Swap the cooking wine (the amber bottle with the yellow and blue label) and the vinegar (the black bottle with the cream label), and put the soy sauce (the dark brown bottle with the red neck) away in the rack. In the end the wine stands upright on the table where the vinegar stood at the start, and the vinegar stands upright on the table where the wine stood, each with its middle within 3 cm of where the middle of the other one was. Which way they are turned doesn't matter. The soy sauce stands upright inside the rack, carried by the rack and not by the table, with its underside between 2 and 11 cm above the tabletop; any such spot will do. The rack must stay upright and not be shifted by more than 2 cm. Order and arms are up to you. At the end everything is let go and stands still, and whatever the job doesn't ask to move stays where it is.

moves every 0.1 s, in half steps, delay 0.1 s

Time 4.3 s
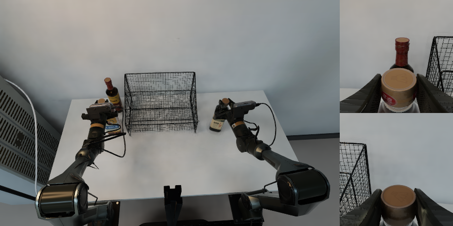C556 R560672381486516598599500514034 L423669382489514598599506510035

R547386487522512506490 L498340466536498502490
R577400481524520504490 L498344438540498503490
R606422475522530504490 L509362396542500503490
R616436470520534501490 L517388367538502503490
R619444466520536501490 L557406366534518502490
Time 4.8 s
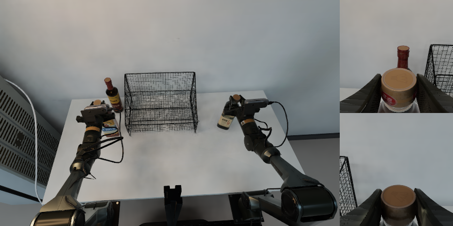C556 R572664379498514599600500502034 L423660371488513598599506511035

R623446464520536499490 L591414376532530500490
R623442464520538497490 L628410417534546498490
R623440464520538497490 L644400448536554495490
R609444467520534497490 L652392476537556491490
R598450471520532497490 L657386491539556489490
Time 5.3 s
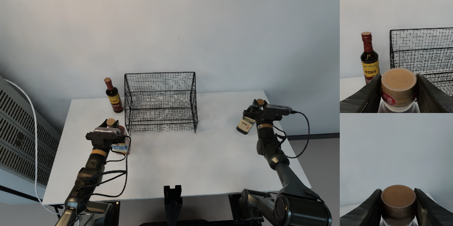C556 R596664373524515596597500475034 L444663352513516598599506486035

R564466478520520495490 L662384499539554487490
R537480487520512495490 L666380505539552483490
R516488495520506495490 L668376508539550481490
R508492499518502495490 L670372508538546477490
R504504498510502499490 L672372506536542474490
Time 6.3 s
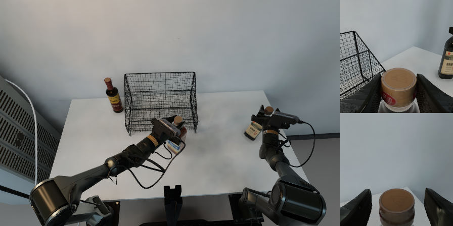C556 R606672370536514592593500464059 L513663353569517571571506430035

R502506496 L666360507528524466490
R500506496 L663356513527520464490
R500506496 L643354546526510466490
R500506496 L625352575526504466490
R500506496 L595352601526496466490
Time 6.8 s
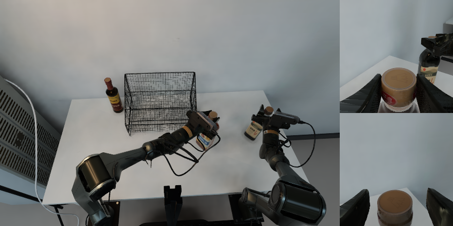C556 R607671370536514592593500463062 L548661359578515561560506421035

R500506496 L572348617524490466490
R498506496 L547354605524490468490
R498506498 L530360584526492468490
R500506496 L513374545526496468490
R500506496 L503384516526498468490
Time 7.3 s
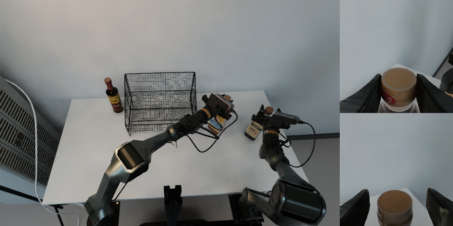C556 R607671370536514592593500463062 L563664382575516565565506424035

R500506496 L500396498524500470490
R500506496 L503402492524502470490
R500506496 L504444494515502481490
R498506496 L508498497504500494490
R500506496 L506492496502500494535
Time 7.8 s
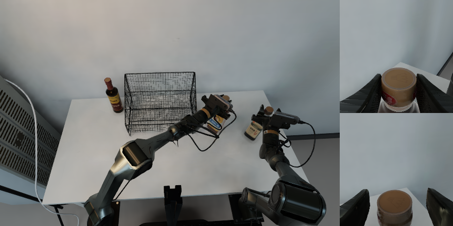C556 R607671370536514592593500463062 L563669385574515566566506425035

R500506496 L506484496504502494535
R498506498 L506484494504502494530
R498506496 L506488494502502494510
R500506496 L506490496
R500506496 L506490496
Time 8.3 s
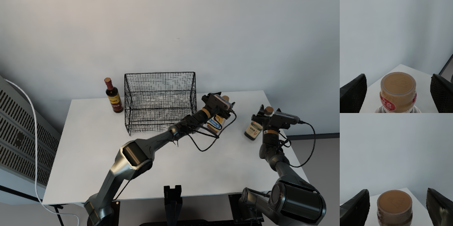C556 R607671370536514592593500463062 L563668385574513566566506425069

R498506498 L506490496
R498506496 L504490496
R498506496 L504490496
R500506496 L504492496
R500506496 L504492496
R498506496 L504492496
R498506496 L504492496
R500506496 L504492496
R500506496 L504492496
R498506498 L504492496
R498506498 L504492496
R500506496 L504492496
R500506496 L504492496
R498506496 L504494496
R498506496 L504496496
R498506498 L504496498
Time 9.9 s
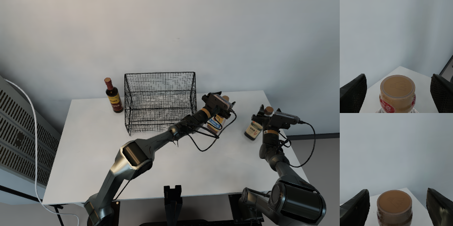C556 R607671370536514592593500463062 L564667385574512566566506425069

R500506496 L504498498
R500506496 L504498498
R500506496 L504498498
R498506498 L504498498
R498506496
R498506496
R500506496
R500506496
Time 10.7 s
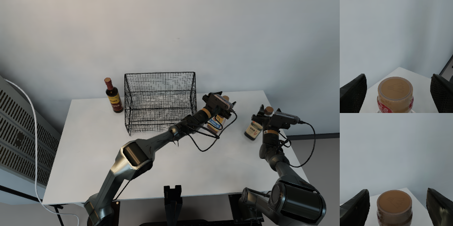C556 R607671370536514592593500463062 L564667385575511565565506424069

R498506498
R498506498
R498506496 L470502474
R500506496 L439502450498500502500
R500506496 L400498433498498502500
R500506496 L379484429500496500500
R498506498 L355478456502488498510
R498506496 L339480481502480498510
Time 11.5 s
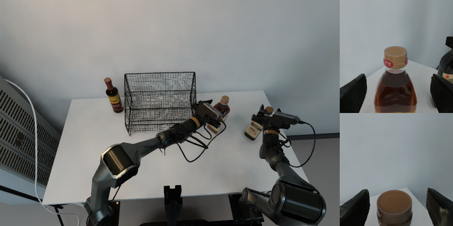C556 R607671370536514592593501463062 L549668373574515565565506424072

R498506496 L323486508502474498505
R500506496 L318490517500470500500
R500506498 L318490519500466500500
R498506498 L322492518500466500500
R498506496 L322492518500464500500
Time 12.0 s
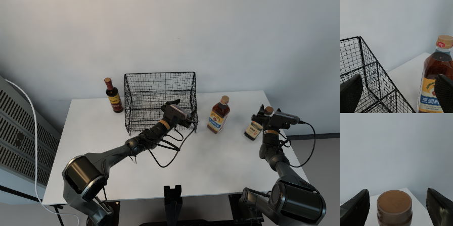C556 R607671370536514592593501463062 L514665374561515578578506437079

R498506496 L320494518500462500500
R498506498 L320496516500460500500
R498506498 L321498514500458500500
R498506496 L323500514498456500500
R500506496 L323502512498454500500
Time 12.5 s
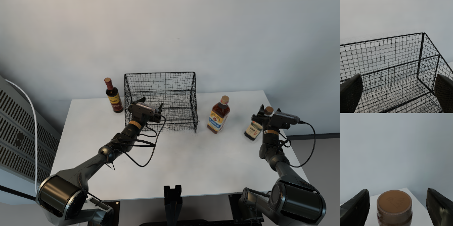C556 R607671370536514592593501463062 L478664378537515592592506461079

R500506496 L324504516496454500500
R500506496 L326510518494452502500
R498506498 L337516537494456500500
R498506498 L350520554494460502500
R498506496 L374526579496466500500
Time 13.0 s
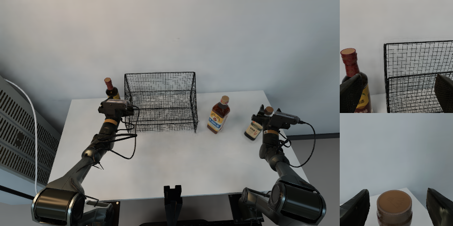C556 R607671370536514592593501463062 L443663384507515599600505492079

R500506496 L395528597498474500500
R500506496 L423526595500482500500
R498506498 L444520586500488500500
R498506498 L468510554500492500500
R498506496 L482504525
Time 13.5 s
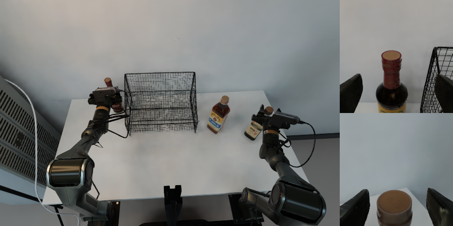C556 R607671370536514592593501463062 L425669402492518598600505507079

R498506496 L490502505
R500506496 L490504499
R500506496 L490504499
R498506498 L490504499
R498506498 L490504499
R498506496 L490504499
R500506496 L490504499
R500506496 L492504499
R498506498 L494504500
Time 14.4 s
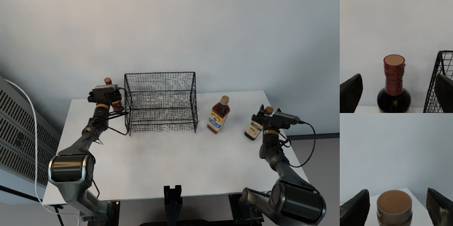C556 R607671370536514592593501463062 L424669404491517598600505508079

R498506498 L496504500
R498506496 L498504500
R500506496
R500506496
R498506498
R498506498 L495504520500500502477
R498506496 L493508540500500502477
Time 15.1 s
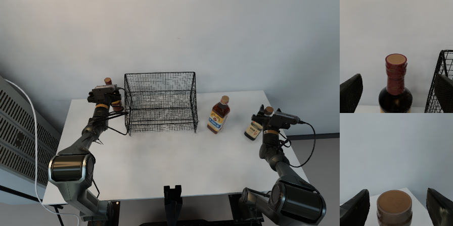C556 R607671370536514592593501463062 L424669405491518598600505509073

R500506496 L490510553500500500488
R500506496 L492510560
R498506498 L492510556
R498506498 L495510550
R498506496 L498508530498500500460
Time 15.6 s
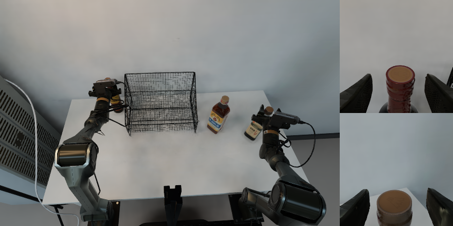C556 R607671370536514592593501463062 L422671416490517598599506509057

R500506496 L501506514498500500460
R500506496 L502504504500500500460
R498506498 L502502502500500500469
R498506496 L502502500500500500469
R498506496 L502502500500500500469
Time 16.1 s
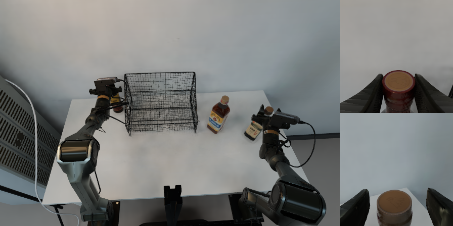C556 R607671370536514592593501463062 L421672418490517598599506509032

R498506496 L502444500516500501490
R498506496 L504388500534502502490
R500506496 L506342494538502503490
R500506498 L507296486540500503490
R498506498 L512252477540502503490
R498506498 L516206467546502503490
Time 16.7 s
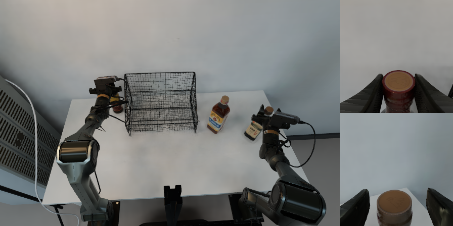C556 R607671370536514592593501463062 L421671418490521597599506509032

R498506498 L521174459550504503490
R500506498 L525162452552504506490
R500506496 L526170444548504505490
R500506496 L528186438544504505490
R498506498 L534208436542506503490
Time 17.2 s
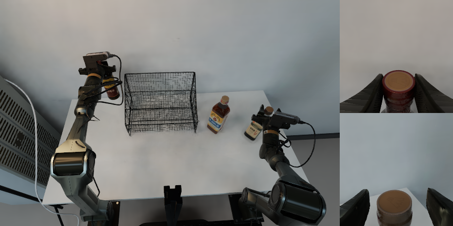C556 R607671370536514592593501463062 L423636417490518598599505509032

R498506498 L539222433540508503490
R498506498 L566264444540514503490
R500506496 L589304456540520503490
R500506496 L612348470538524501490
R500506498 L624374479536526497490
